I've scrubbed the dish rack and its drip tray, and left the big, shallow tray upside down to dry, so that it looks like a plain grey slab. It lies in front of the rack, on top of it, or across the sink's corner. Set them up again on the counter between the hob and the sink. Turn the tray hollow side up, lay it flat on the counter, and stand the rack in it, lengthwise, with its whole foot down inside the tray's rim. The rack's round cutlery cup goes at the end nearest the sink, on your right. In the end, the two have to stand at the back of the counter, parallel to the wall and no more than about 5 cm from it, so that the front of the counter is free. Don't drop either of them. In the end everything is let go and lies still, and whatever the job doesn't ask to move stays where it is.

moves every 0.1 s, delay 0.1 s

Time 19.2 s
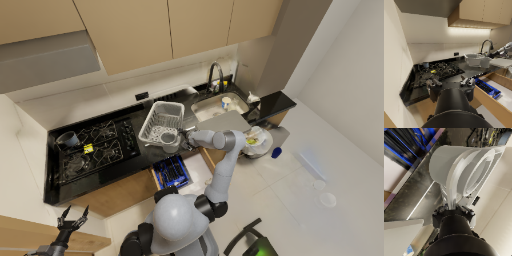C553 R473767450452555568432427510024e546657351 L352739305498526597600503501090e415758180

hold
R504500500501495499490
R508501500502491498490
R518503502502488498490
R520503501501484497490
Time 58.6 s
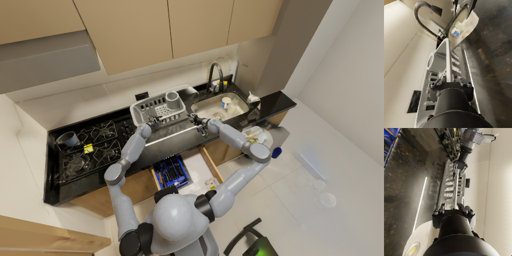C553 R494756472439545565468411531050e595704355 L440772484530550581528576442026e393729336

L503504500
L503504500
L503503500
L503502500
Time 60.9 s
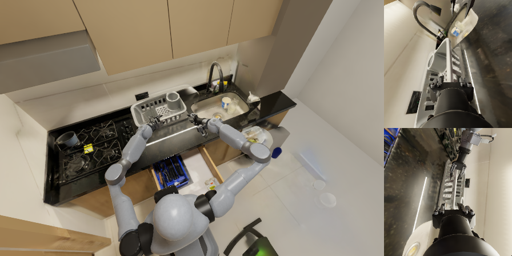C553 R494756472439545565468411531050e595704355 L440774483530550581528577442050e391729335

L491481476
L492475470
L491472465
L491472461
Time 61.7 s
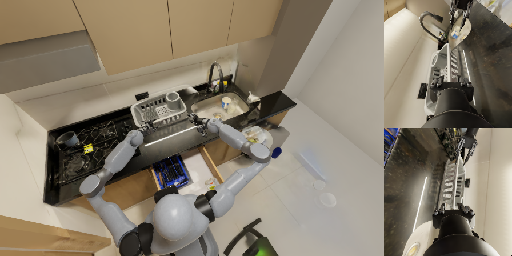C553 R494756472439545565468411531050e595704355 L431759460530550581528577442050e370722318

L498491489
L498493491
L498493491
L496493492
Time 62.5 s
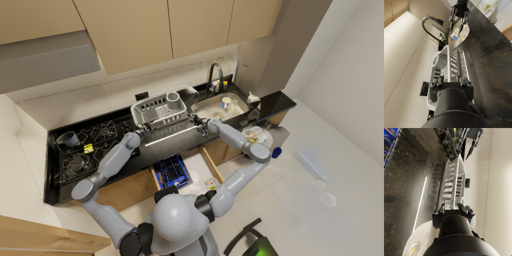C553 R494756472439545565468411531050e595704355 L429754454530550581528577442050e366719312

L498497496
L498497496
L498498497
L498499499
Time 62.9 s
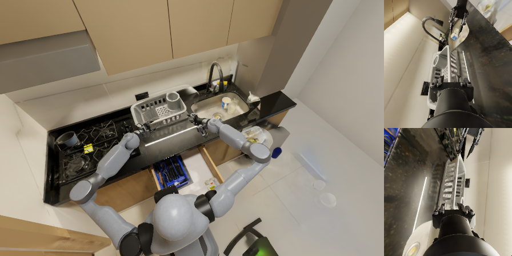C553 R494756472439545565468411531050e595704355 L429753452530550581528577443050e365718311

L500499500
hold
hold
hold
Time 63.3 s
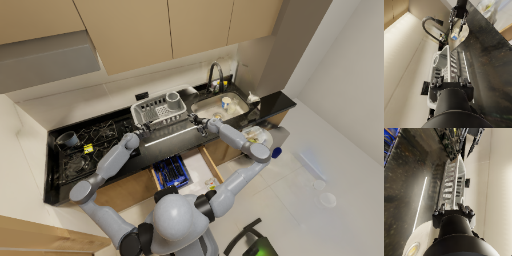C553 R494756472439545565468411531050e595704355 L429753452530550581528577443050e365718311

hold
hold
hold
hold
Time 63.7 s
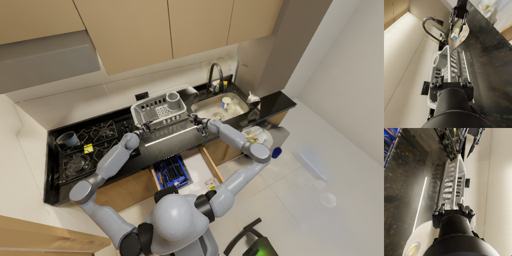C553 R494756472439545565468411531050e595704355 L429753452530550581528577443050e365718311

hold
hold
hold
hold
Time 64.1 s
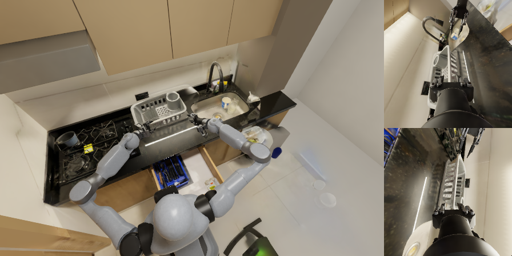C553 R494756472439545565468411531050e595704355 L429753452530550581528577443050e365718311

done
